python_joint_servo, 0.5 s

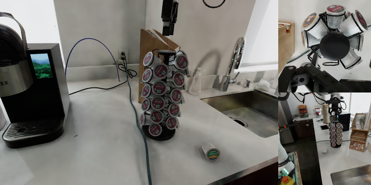R joints 5 13 6 -86 -1 100 -26, 626 107 390, -2 1 -100, -58 81 2, 87. Camera 260 482 414, 74 -53 -41, -57 -82 3
arm.servo_j([0.081, 0.232, 0.099, -1.502, -0.015, 1.744, -0.453])
arm.gripper.move(0.087)

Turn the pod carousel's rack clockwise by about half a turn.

arm.servo_j([0.086, 0.259, 0.099, -1.460, -0.031, 1.738, -0.460])
